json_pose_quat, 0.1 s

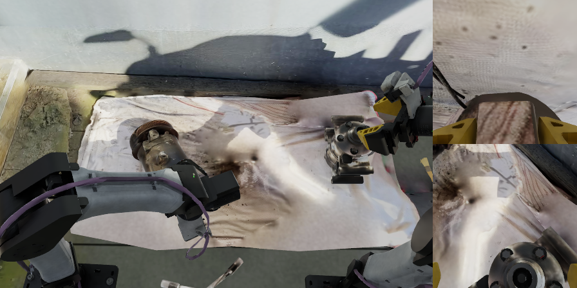R 312 -321 222, 38 68 -63, 83 -55 -9, 85. L 202 90 41, 44 26 -86, -47 88 2, 38. Camera -89 -17 822, 48 2 -88, 5 -100 0
{"right": {"position": [0.312, -0.321, 0.222], "rotation": [0.239, -0.803, -0.413, -0.358], "gripper": 0.085}, "left": {"position": [0.202, 0.090, 0.041], "rotation": [0.254, -0.233, 0.936, 0.074], "gripper": 0.038}}

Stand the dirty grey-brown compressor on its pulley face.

{"right": {"position": [0.317, -0.339, 0.256], "rotation": [0.157, -0.864, -0.351, -0.326]}, "left": {"position": [0.205, 0.090, 0.038], "rotation": [0.253, -0.238, 0.935, 0.071], "gripper": 0.000}}
